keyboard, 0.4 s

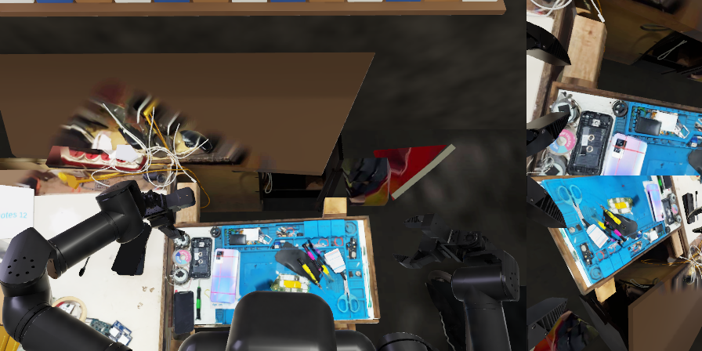R 387 1133 303, -58 77 27, 42 0 91, 94. L -252 1226 385, 26 96 8, 23 2 -97, 70. Camera 1289, 1 91 41, 100 -1 0

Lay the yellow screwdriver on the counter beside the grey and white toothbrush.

R> x1 L> d192 r3 s51 i1 e35 j1
